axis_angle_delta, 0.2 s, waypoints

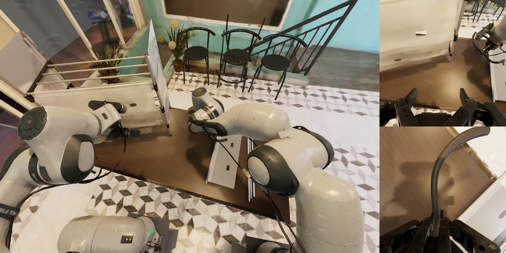R 614 50 72, 7 -10 -99, 59 -80 12, 14. L 354 355 386, 49 -2 -87, -2 -100 1, 89. Camera 68 6 912, 54 15 -83, 16 -98 -7

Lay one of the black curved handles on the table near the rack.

right position: 1.4 5.6 -1.2; rotation: 0.13 0.06 0.99 7.0; gripper: 0.0
